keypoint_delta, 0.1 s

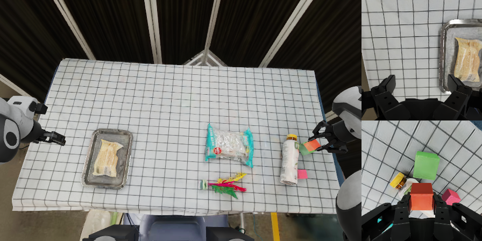R 563 741 204, -21 97 -10, 47 1 -88, 31. L -445 683 187, 0 100 0, 100 0 -9, 85. Camera 865, 3 93 37, 100 -3 0

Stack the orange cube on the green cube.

R539508517509498469479497523 L500500500504500499496500500
